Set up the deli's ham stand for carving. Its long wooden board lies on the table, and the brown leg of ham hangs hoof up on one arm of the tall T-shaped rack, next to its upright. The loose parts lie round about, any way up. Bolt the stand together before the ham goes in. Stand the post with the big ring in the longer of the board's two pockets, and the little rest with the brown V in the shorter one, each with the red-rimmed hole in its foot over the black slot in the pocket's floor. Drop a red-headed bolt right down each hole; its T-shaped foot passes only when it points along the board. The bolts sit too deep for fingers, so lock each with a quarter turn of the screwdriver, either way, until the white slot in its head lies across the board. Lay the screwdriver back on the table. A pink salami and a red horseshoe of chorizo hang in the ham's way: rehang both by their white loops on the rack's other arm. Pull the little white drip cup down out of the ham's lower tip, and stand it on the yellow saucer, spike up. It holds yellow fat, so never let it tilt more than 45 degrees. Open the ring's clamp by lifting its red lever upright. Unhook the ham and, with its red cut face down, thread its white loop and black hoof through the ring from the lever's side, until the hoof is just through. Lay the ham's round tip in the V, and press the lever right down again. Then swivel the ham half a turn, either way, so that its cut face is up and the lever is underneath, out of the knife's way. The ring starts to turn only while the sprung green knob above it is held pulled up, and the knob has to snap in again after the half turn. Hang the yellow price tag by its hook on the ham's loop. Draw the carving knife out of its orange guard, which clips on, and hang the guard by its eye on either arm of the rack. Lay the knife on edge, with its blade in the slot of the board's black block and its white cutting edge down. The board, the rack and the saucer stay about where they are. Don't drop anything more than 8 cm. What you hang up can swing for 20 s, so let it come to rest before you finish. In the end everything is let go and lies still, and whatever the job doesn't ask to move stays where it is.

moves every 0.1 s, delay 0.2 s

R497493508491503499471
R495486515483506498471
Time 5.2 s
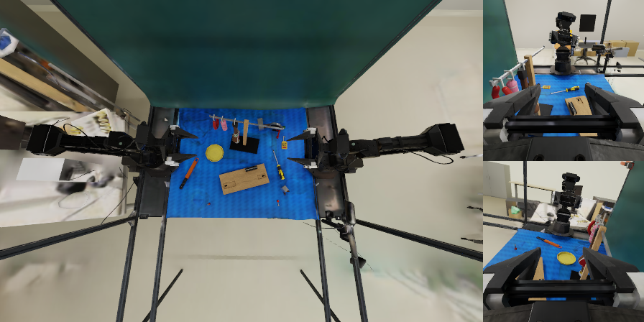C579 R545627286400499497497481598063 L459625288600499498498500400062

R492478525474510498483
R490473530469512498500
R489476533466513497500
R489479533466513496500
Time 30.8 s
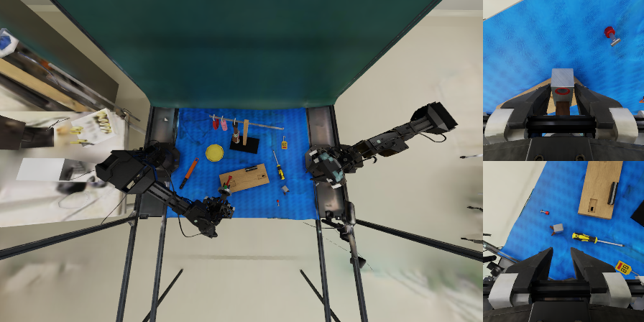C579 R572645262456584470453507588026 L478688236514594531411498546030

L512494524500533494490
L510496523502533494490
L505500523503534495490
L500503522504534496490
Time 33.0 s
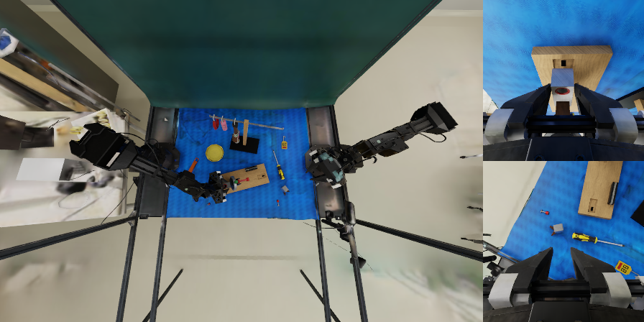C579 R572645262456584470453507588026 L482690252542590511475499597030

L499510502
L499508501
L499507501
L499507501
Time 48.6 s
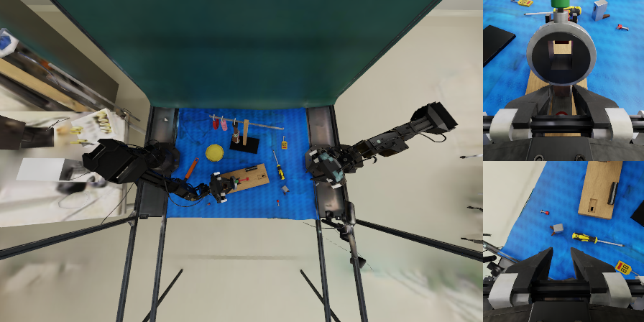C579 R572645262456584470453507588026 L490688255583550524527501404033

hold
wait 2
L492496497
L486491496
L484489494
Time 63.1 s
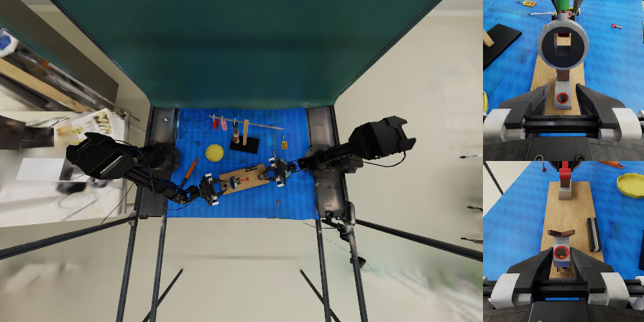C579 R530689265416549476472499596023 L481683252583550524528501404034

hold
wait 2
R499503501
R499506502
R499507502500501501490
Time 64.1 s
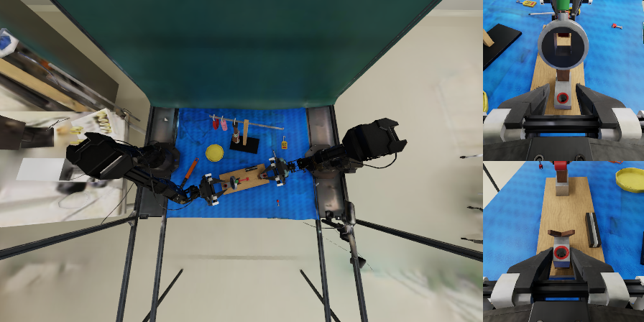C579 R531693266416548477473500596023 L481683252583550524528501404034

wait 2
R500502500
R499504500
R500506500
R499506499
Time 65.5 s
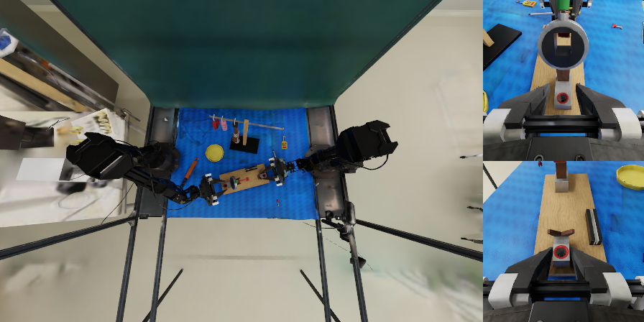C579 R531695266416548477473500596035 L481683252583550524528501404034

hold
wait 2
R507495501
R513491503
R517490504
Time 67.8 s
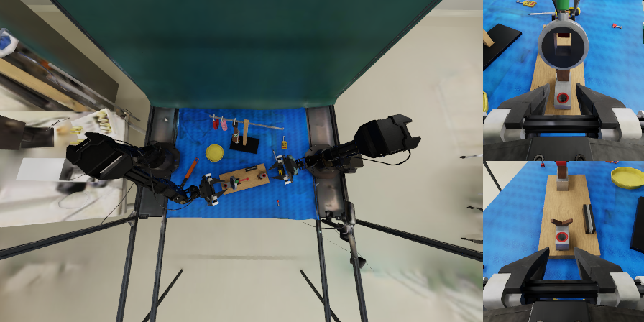C579 R540690268415548476473500596037 L481683252583550524528501404034

hold
L493500494499497499491
L485500488498493498491
L473502471496489498494
L466504459494485497500
L460507451495487499500
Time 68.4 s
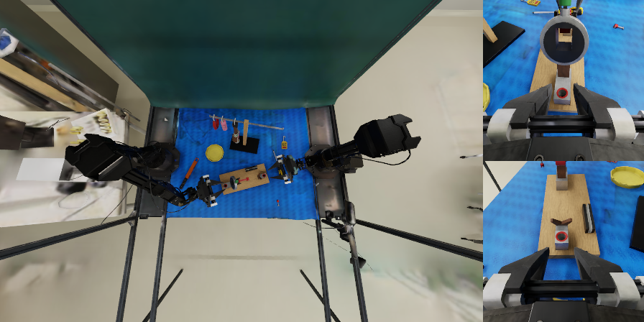C579 R540690268415548477473500596037 L476683249582549530535499406026

L456511450497489502500
L455514456500493504500
L453516461502496505500
L463513472503498504500
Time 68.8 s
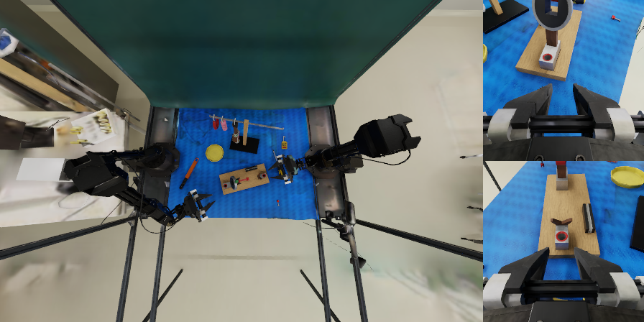C579 R540690268415548477473500596037 L461686232577551538547496412026

L473509481503499503500
L484506490
L488505493501500502500
L493503495
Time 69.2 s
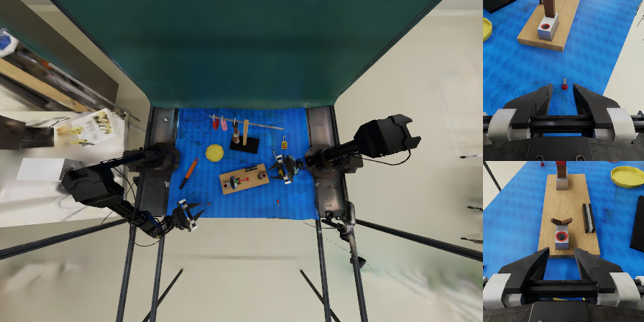C579 R540690268415548477473500596037 L450689225575552541548500412026

L497502496
L499501497
L500501498
L500501498
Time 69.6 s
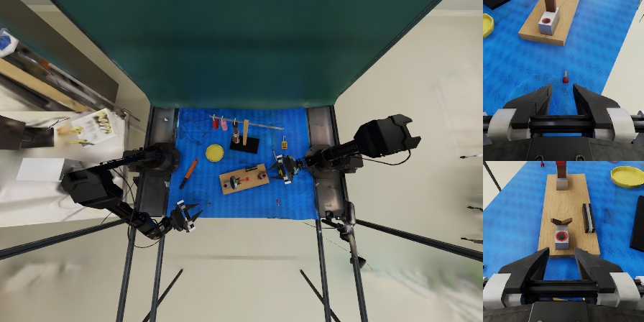C579 R540690268415548477473500596037 L448690224574553541548501412026

L500500498
hold
hold
hold
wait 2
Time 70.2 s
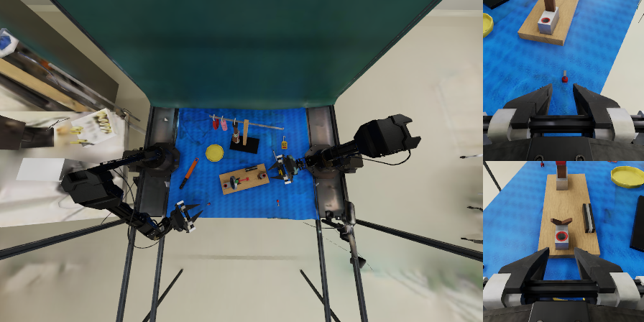C579 R540690268415548477473500596037 L448690223574553541547501412026

L508505502501501500500
L513509504501503499500
L515509505
L514509509500501500493
L512508511501500500493
L511507510
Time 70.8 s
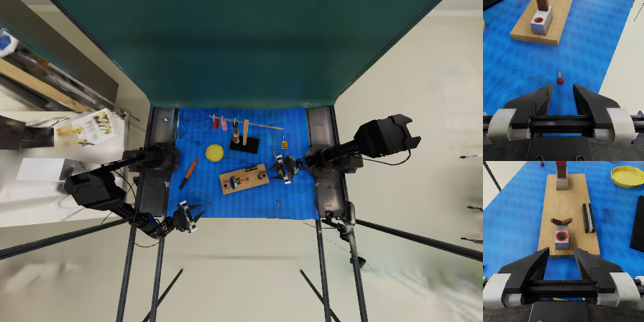C579 R540690268415548477473500596037 L452692223576553538544501410023

L510507510
L509506510
L507506510
L507505510
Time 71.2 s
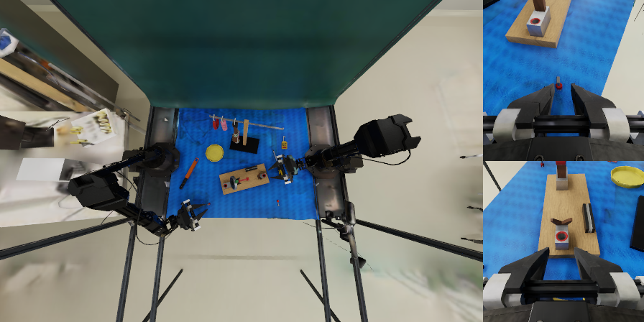C579 R540690268415548477473500596037 L455694224576552538543502410019

L507505510
L505504508
L503503508
L502502507
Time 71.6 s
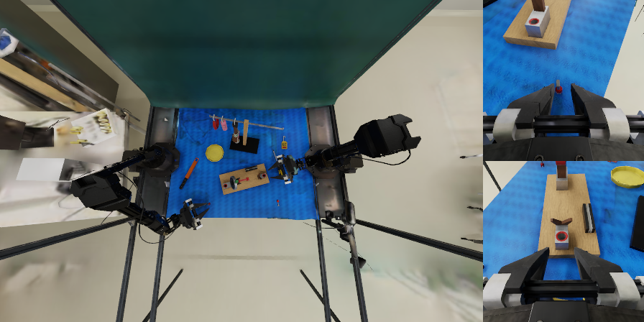C579 R540690268415548477473500596037 L456695225576552538543502410019

L502502507
L502502507
L502501507
L501501506
L501501503
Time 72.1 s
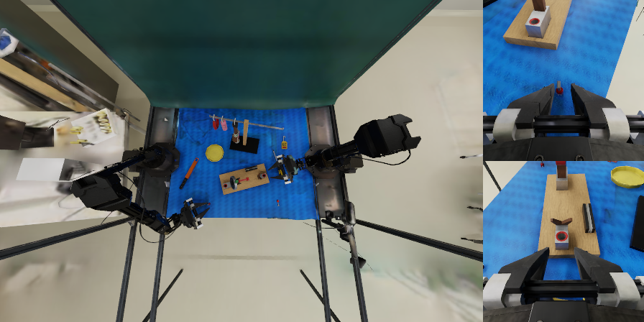C579 R540690268415548477473500596037 L457696226576552538544502410019

L501500501499500500480
L500500500500500500480
L500499500500500500492
hold
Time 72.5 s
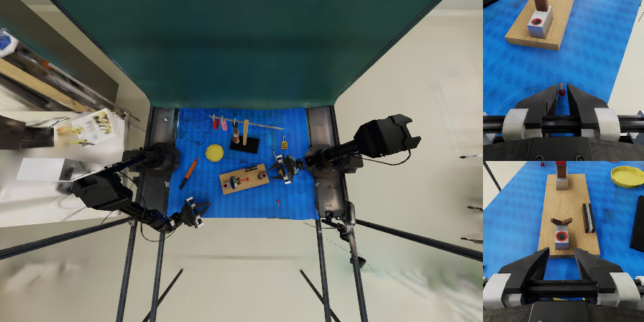C579 R540690268415548477473500596037 L457696227576552538544502410004

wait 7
L500488499498500500497
L501476499497500500497
L509472497486498497497
L517475496475497495497
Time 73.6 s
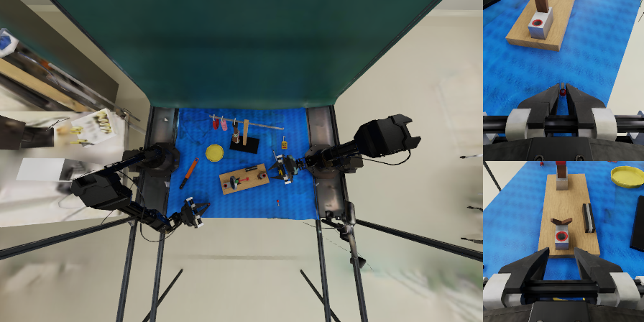C579 R540690268415548477473500596037 L457693227576553538544501410004

L520486496467496496497
L520494496464497497497
L515500495464497499497
L512501494464497501497
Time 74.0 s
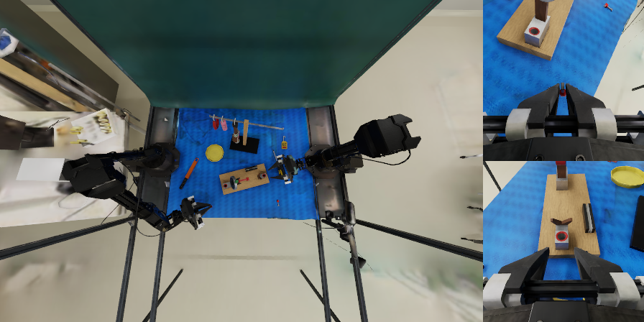C579 R540690268415548477473500596037 L463687226577560522549466419004

L507501494465496504497
L504502496465495507497
L497502497466495510497
L493502498467495512497
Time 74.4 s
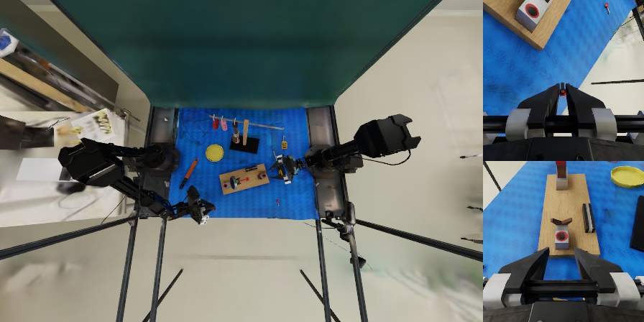C579 R540690268415548477473500596037 L466687224575567499556436447004

L487503500468494515497
L482504501470493518497
L476504504472492521497
L472505505473492523497
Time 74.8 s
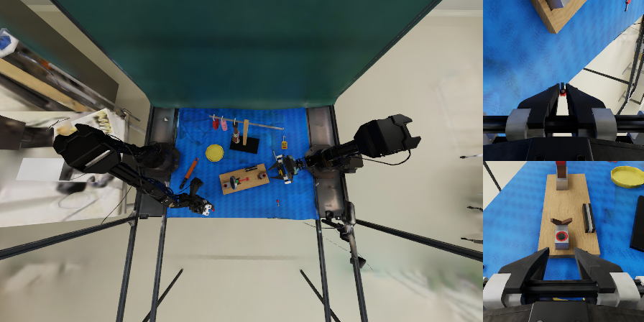C579 R540690268415548477473500596037 L463688225564573477571432483004

L466506508476490525497
L462506510478489527497
L460505510481489528497
L470505508490495521497
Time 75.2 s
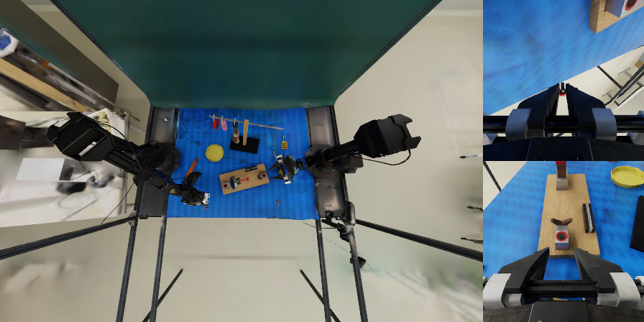C579 R540690268415548477473500596037 L453689228547578459588454514004

L466507510492496522497
L464512512493494523497
L462515513492492525497
L475521508495495517497
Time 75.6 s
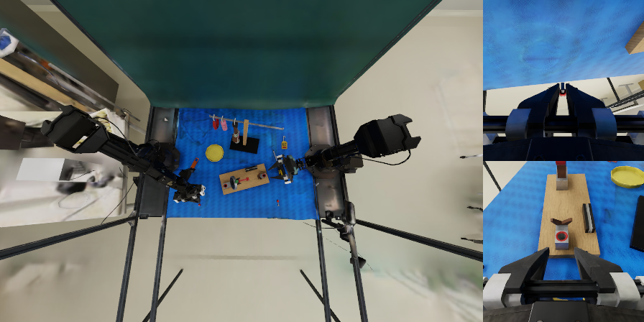C579 R540690268415548477473500596037 L441690231530582451594483528004

L486525503498497510497
L493523500499498505497
L495518500499497504497
L496512499500497504497
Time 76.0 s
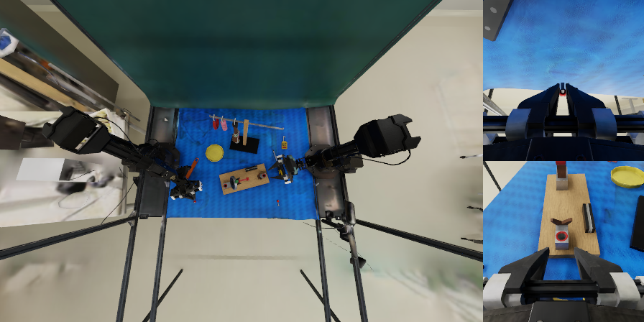C579 R540690268415548477473500596037 L436696234521583449595495531004

L497508499500498504497
L496505499500500503497
L496504498
L496504498500500503522
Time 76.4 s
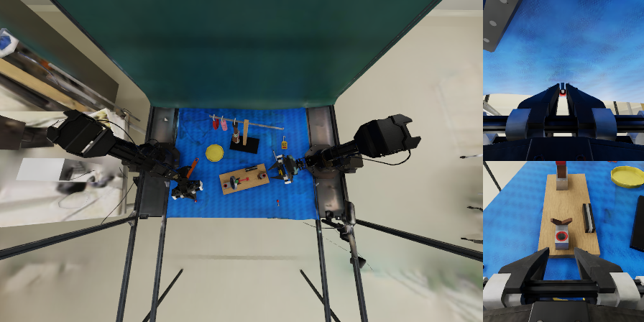C579 R540690268415548477473500596037 L436698234521584450594496533004

L496504498500500503522
L497503498499500502516
L499501498
hold
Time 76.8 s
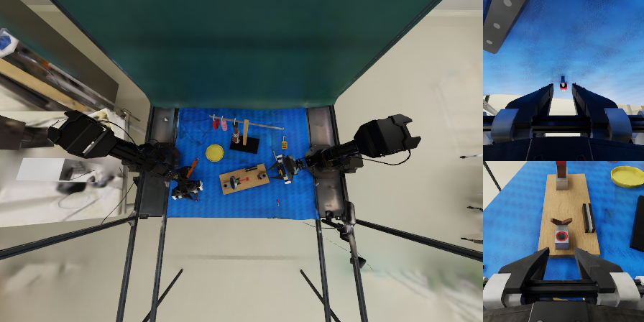C579 R540690268415548477473500596037 L435699234520584450594498533024

hold
hold
L499494503
L498488507
L497481512
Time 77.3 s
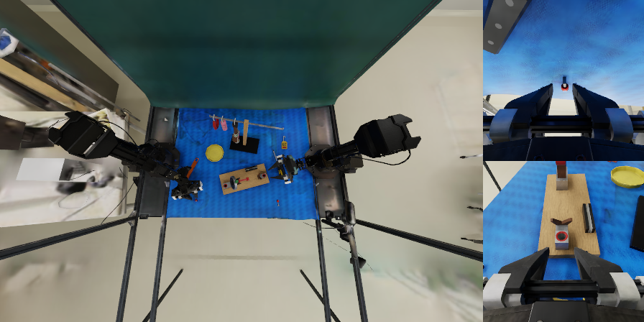C579 R540690268415548477473500596037 L435699234519584449594499533024

L496478516
L496481515
L496485513
L497492508
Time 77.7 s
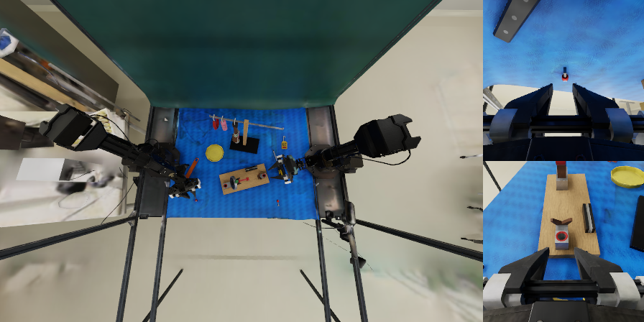C579 R540690268415548477473500596037 L434692237519583448594499534024

L499497505
L499501503
L500501503
L500501503
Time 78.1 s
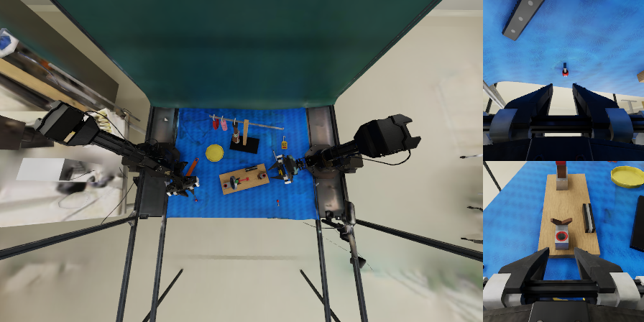C579 R540690268415548477473500596037 L433690239519584448595498532024

L500501503
L501500502
hold
hold
hold
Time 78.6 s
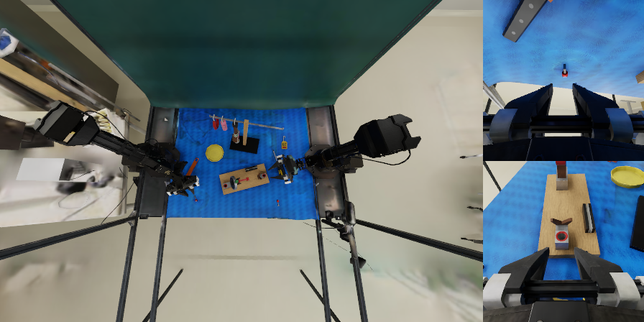C579 R540690268415548477473500596037 L433690239520584449594498533024

hold
L499500497502509497508
L498500494504517494508
L498498489505527491505
L498497485506533489500
L497497484506536488500
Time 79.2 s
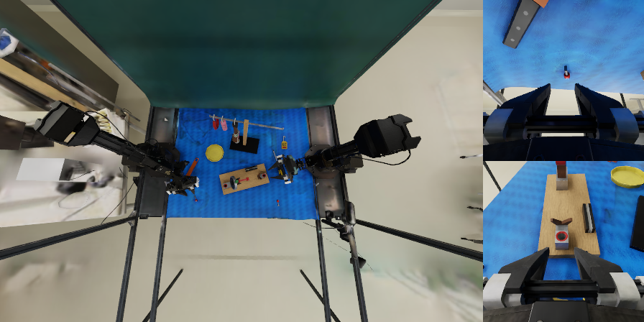C579 R540690268415548477473500596037 L432690239516585450598492517031

L498497485506537487500
L498497487506537487500
L499497487505537487500
L499497488505537488500
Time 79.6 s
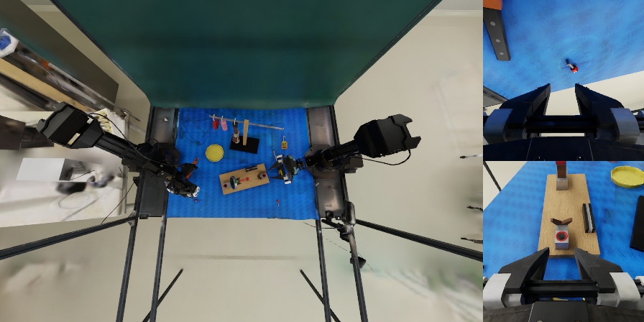C579 R540690268415548477473500596037 L430690235506587452593478472032

L500497489505537488500
L500498490505537488500
L501498490505538488500
L502498491505538489500
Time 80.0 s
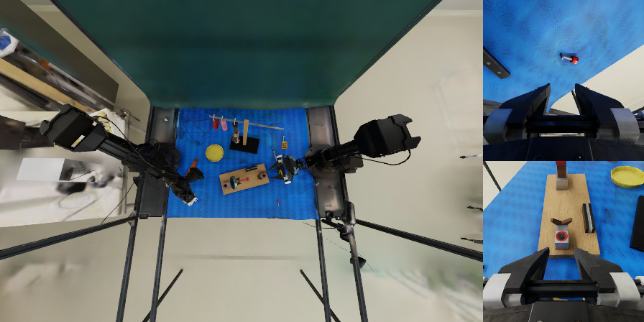C579 R540690268415548477473500596037 L429691233498590457568470433032

L502498492504538489500
L503498492504538489500
L504498492504538489500
L504497493505538490500
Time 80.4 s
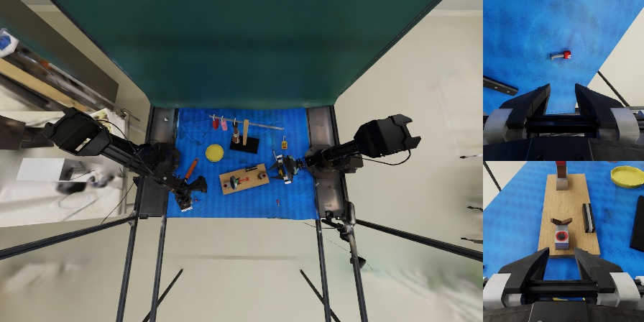C579 R540690268415548477473500596037 L428691232491593466527469409032

L505497494505538490500
L507496494505538490500
L509497494505538490500
L509497494505538491500
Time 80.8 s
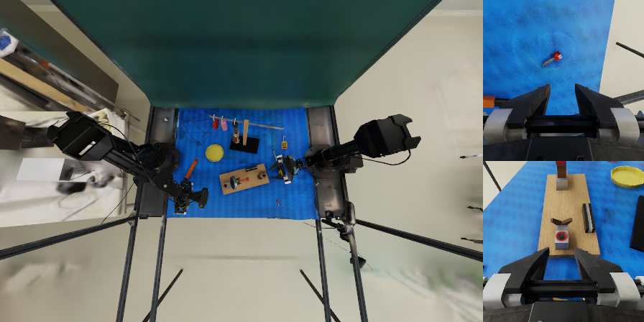C579 R540690268415548477473500596037 L429692232487597477480475405032

L510496494505538492500
L511495494506538493500
L512495493506538493500
L514494493506538493500
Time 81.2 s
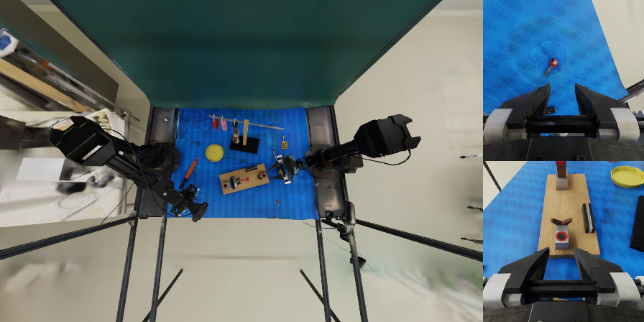C579 R540690268415548477473500596037 L431692232488599491437485424032

L515493493506538493500
L513493492505530494500
L511493492504523495500
L508494492501513496500
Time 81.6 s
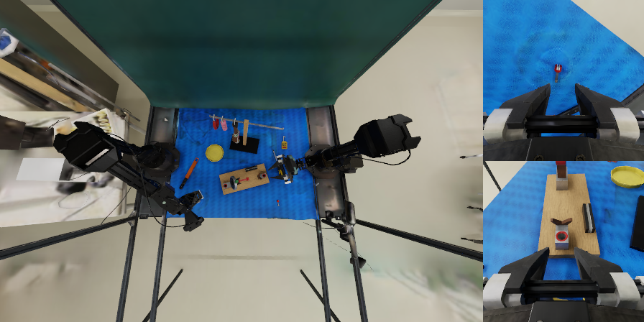C579 R540690268415548477473500596037 L435691233492600504410495457032

L505495492500506497500
L503495493499503498500
L503495492498502499500
L503495492498502498500
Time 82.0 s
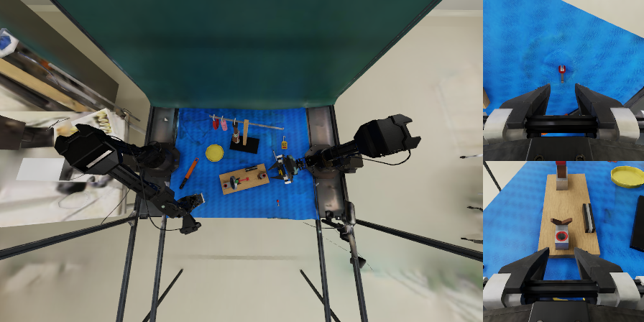C579 R540690268415548477473500596037 L436691233494600508406497466032

L503495492498502498500
L502496494
L501497496
L501498498
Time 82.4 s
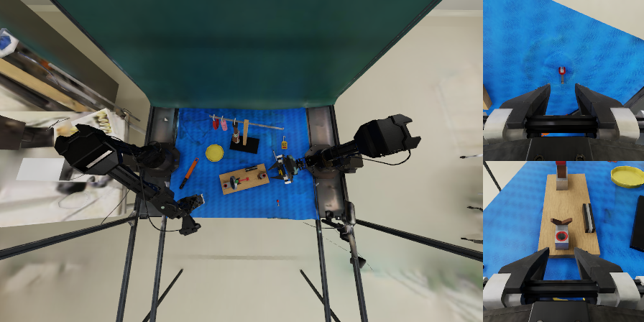C579 R540690268415548477473500596037 L436690231495600507405498467032

L501498498
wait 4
L500508500500499500500
L500516501
L499518502
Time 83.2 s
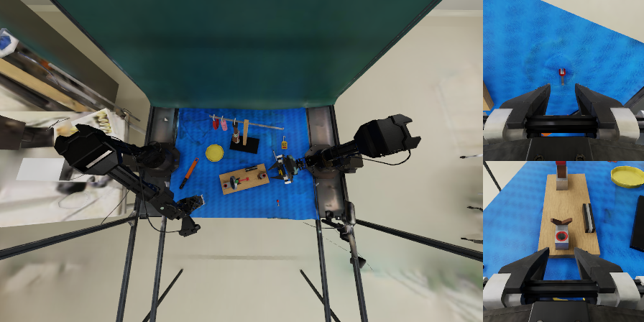C579 R540690268415548477473500596037 L437690230496600506405498468032

L497520505501498502494
L496519506502498502494
L496518507502498502500
L496516507502498502500
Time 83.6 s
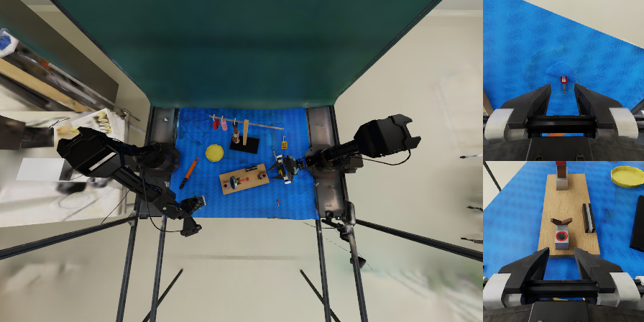C579 R540690268415548477473500596037 L438694229497600504405499468027

L496516507502498502500
L496515508502498502500
L496514508502498502500
L496513508502498502500
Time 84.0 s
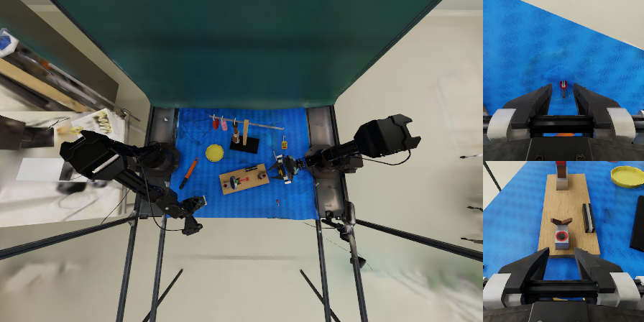C579 R540690268415548477473500596037 L438698229498600504405499468027

L496511508503498502500
L496509509503498502500
L496507508502498502500
L496507508502498502500
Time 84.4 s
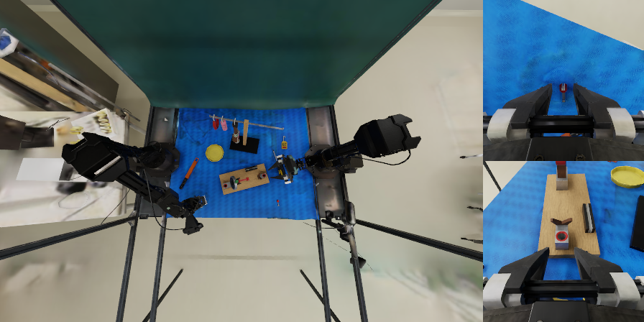C579 R540690268415548477473500596037 L438699229497600504406499467027

L496506507502498502500
L496506508503498502500
L497505507
L499503505
